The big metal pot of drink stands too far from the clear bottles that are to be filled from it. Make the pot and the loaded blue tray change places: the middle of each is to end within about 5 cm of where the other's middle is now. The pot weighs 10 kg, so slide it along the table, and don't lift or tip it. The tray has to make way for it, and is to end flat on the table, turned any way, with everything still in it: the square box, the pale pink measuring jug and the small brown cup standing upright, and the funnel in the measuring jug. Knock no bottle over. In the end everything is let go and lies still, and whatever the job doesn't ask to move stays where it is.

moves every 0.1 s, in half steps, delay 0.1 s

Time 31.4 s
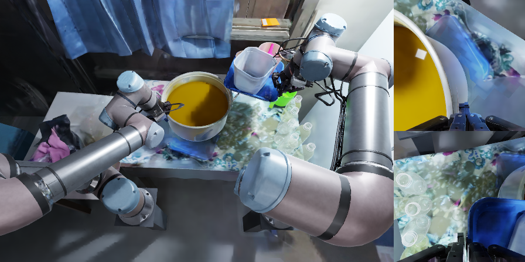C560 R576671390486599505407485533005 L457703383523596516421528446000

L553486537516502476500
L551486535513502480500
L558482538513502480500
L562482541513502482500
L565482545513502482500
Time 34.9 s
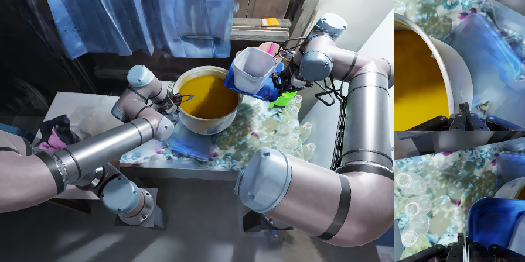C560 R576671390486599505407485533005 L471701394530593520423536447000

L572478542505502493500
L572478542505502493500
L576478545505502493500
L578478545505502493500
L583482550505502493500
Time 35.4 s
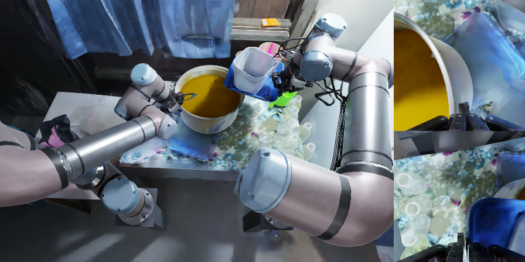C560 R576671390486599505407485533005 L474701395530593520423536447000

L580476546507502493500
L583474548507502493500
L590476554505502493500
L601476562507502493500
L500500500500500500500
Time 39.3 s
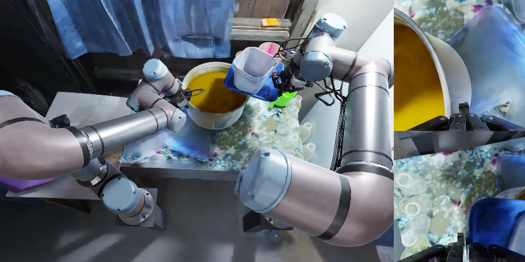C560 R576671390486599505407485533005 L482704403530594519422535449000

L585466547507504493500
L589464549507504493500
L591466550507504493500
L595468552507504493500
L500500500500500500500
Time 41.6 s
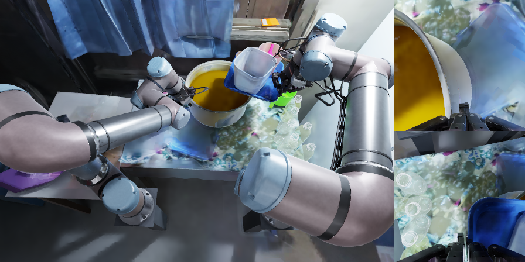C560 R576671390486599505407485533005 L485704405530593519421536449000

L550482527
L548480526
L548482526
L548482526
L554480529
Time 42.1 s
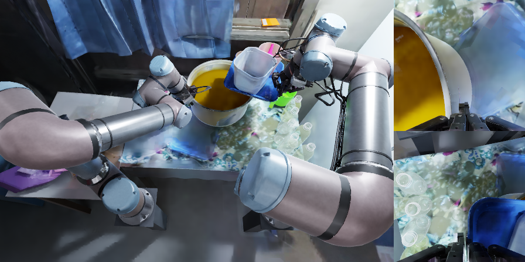C560 R576671390486599505407485533005 L487704407530593519421536449000

L554478529
L550480527
L547478524
L547480524
L543478521
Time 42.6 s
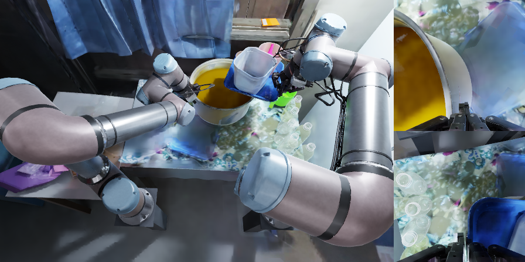C560 R576671390486599505407485533005 L490703409531593519421536450000

L541480521
L541480521
L545480524
L541478519
L539478519
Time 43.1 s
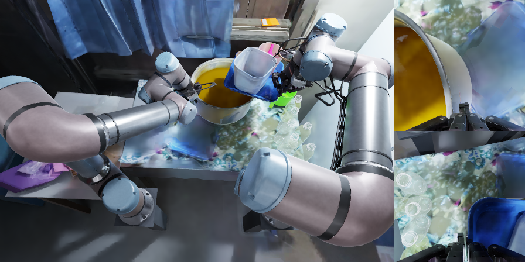C560 R576671390486599505407485533005 L491703409530593519421536450000

L541476519
L539476519
L541476519
L537476518
L539476519
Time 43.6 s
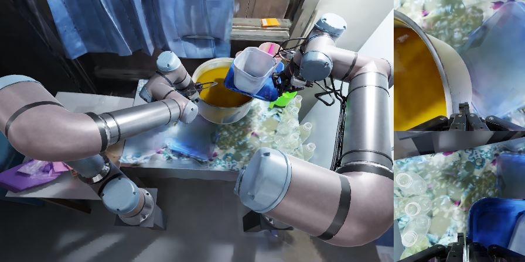C560 R576671390486599505407485533005 L493702410530594519421535450000

L537476518
L537476518
L535478518
L537478518
L535480518
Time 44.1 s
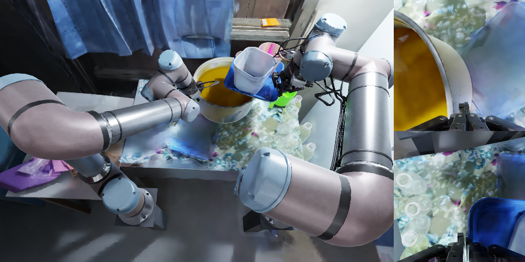C560 R576671390486599505407485533005 L494702411530593519421535450000

L535480518
L532480515
L528482515
L525482510
L523484510
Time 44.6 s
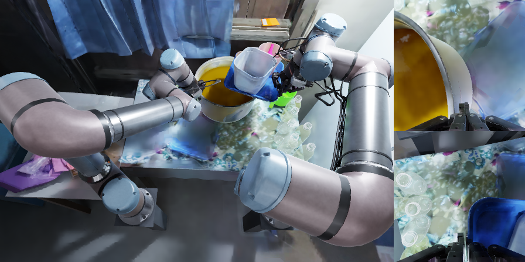C560 R576671390486599505407485533005 L496701412531593519421536450000

L521484508
L500500500500500500500
L500500500
L498500498
hold
L496498497
L496498497
L496498497
L496500497
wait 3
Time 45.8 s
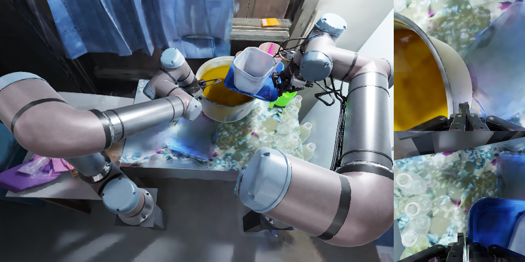C560 R576671390486599505407485533005 L496701412531593519421536450000

hold
L493498503
L476490508500502500500
L449476516500504502500
L413460524499506504500
L377442530501510506500
L341424532501512506500
L309410527501514506500
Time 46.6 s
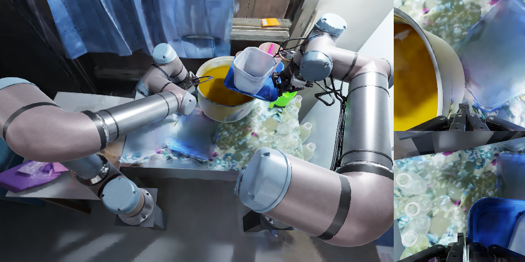C560 R576671390486599505407485533005 L484696415529594518419534452000

L281396514501516506500
L259382496499518504500
L309406490500514502500
L300398471500516500500
L294392449502516500500
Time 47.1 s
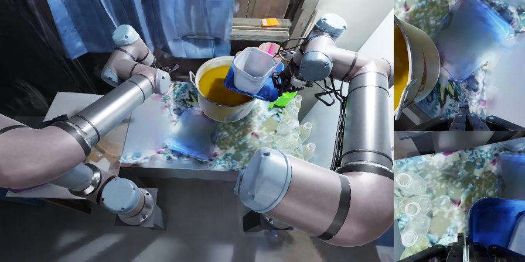C560 R576671390486599505407485533005 L453681416528595516415532459000

L277378424502518498500
L323402432502514498500
L322396411505514497500
L327392392505514495500
L327382368507516495500
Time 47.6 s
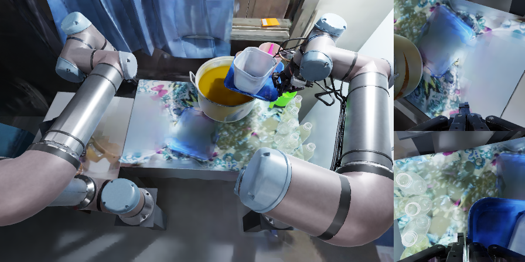C560 R576671390486599505407485533005 L423666406530594514412533466000

L333378348509516493500
L353380339511514494500
L375388337511514494500
L402400348511512494500
L425416364511510494500
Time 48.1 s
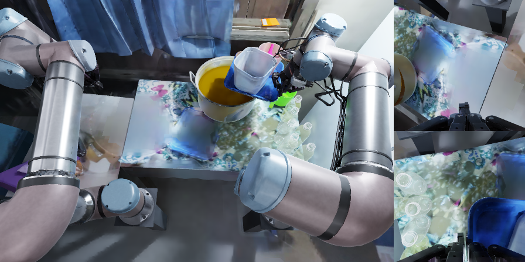C560 R576671390486599505407485533005 L400648383534593516411537475000

L448432388511508496500
L467450417509504495500
L480468448507502497500
L491480470
L494488485
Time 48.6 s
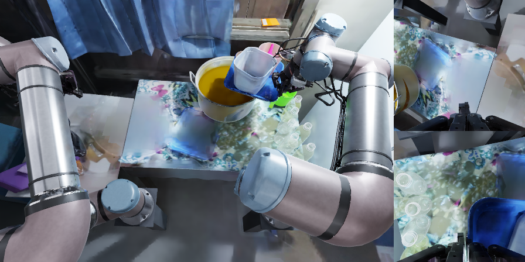C560 R576671390486599505407485533005 L393640369537591519411541479000

L499494494
L498496498
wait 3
R491500503
R468500507500496500496
R431500515500492500496
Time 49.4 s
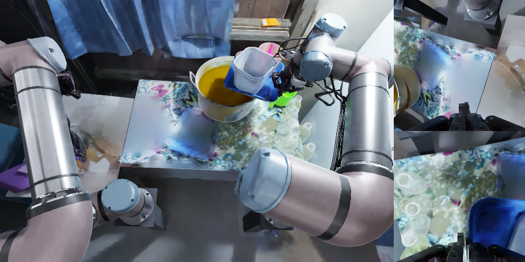C560 R575671390486599505407485533005 L393639368537591520411541480000

R385500521500488500496
R336498525500484500496
R288498519500480498496
R246498504500476498496
R294498498500482498496
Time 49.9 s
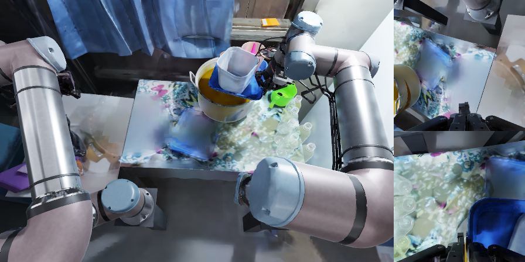C560 R554671393485599504405485526005 L393639368537591520411541480000

R271500478500480498496
R252500456500478500496
R300500458500482500496
R275502436500480500496
R265502412500480500496
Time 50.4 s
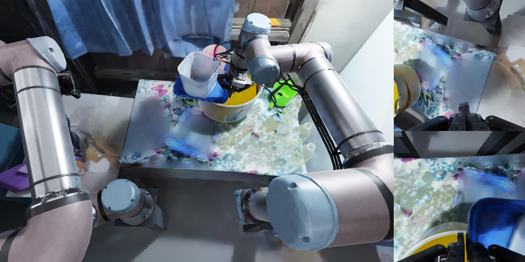C560 R520671389486599503402485516005 L393639368537591520411541480000

R312502424500484500496
R301502402500482500496
R308502389500482502496
R311504379500482502496
R331504381500484502496
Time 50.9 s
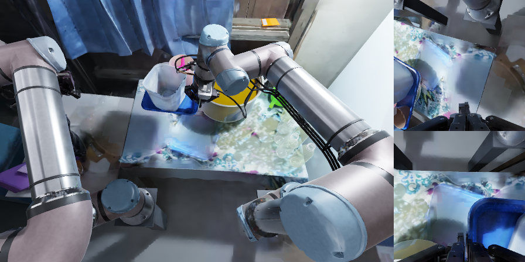C560 R489671375485599501401485506005 L393639368537591520411541480000

R370502403500488502496
R416502433500492500496
R450500459
R475500480
R487500492
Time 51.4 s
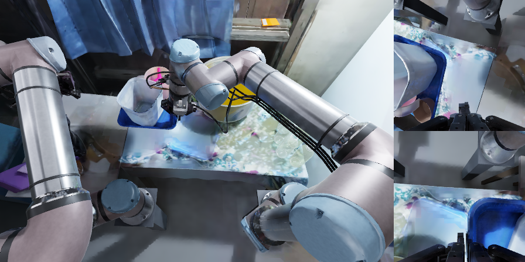C560 R474672363485599500401485501005 L393639368537591520411541480000

R494500497
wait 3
R495510503
R490542512
R484588522
R479644529
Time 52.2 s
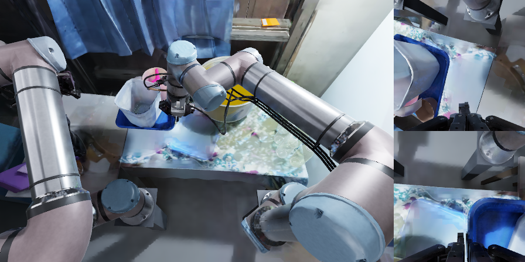C560 R473674363485599500401485501005 L393639368537591520411541479000

R479692531
R482732525
R490754512
R497702504
R506700491
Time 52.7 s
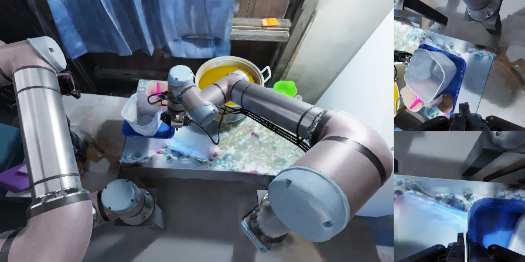C560 R470708368485599500401485501005 L393639368537591520411541479000

R516692478
R521688469
R526668466
R524630467
R518586475
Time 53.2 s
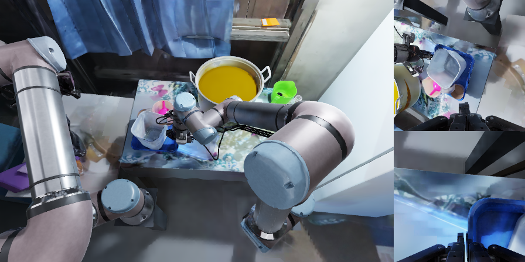C560 R472732364485599500401485501005 L393639368537591520411541479000

R511552484
R508528491
R503514494
R503508496
R502504498
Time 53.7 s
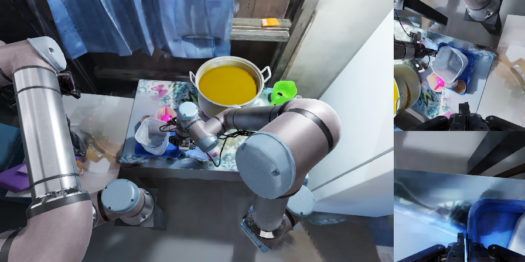C560 R473738363485599500401485501005 L393639368537591520411541479000

R502502498
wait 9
R500502500
R498506500
R498508500
R498510500
R500508500500500500518
R500506500500500500518
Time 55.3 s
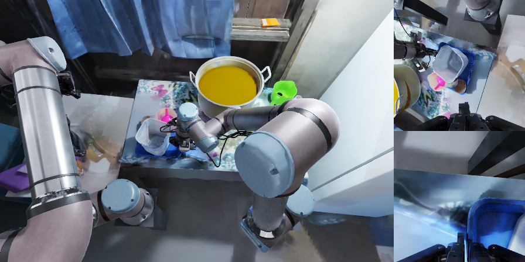C560 R473739363485599500401485501005 L393639368537591520411541479000

R500504498500500500518
R500502498500500500518
R500494498500500500507
R502488498
R504466499
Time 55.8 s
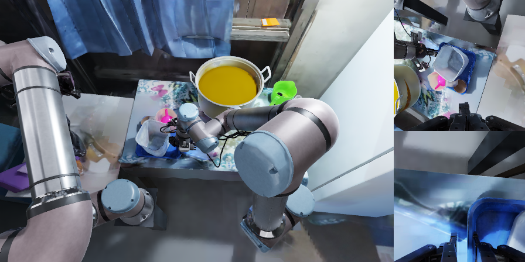C560 R474739362485599500401485501023 L393639368537591520411541479000

R508444499
R512418502
R514394502
R518380501
R518370501
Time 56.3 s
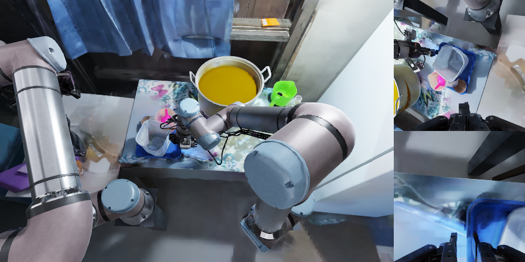C560 R475728362485599500401485501023 L393639368537591520411541479000

R518370501
R518374501
R516384501
R516394501
R514408500500500502540
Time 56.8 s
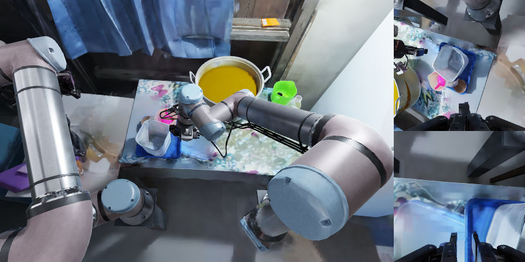C560 R478710362485599500401485501023 L393639368537591520411541479000

R512418500500500502540
R510432500500500502540
R508442499500500500540
R506452499500500500540
R504460501500500500538
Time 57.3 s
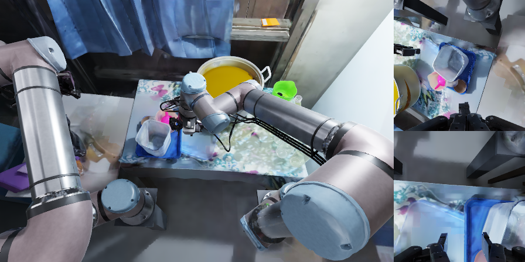C560 R480700362485599500401485501063 L393639368537591520411541479000

R502472500502500500525
R500482502502500500525
R500488502502500500514
R500494502
R500496500
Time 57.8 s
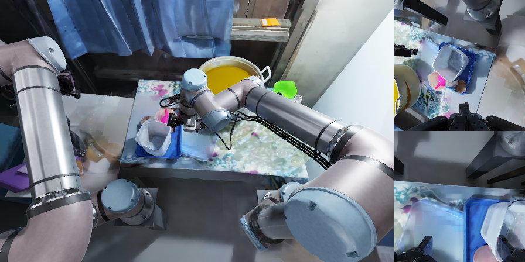C560 R480697362485599500401485501088 L393639368537591520411541479000

R498496500
hold
hold
hold
hold
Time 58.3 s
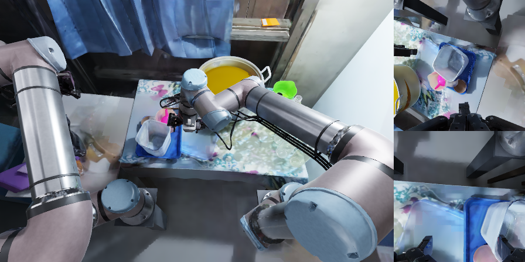C560 R480696362485599500401485501088 L393639368537591520411541479000

hold
hold
hold
hold
hold
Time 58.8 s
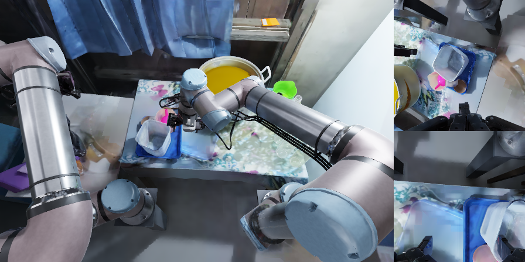C560 R480696362485599501401485501088 L393639368537591520411541479000

hold
hold
hold
hold
hold
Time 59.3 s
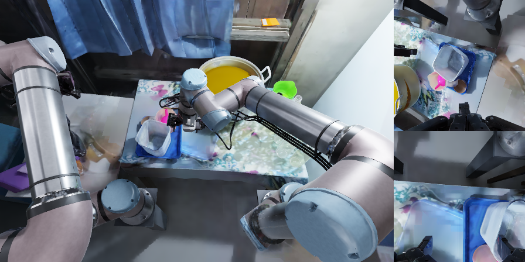C560 R480696362485599501401485501088 L393639368537591520411541479000

done
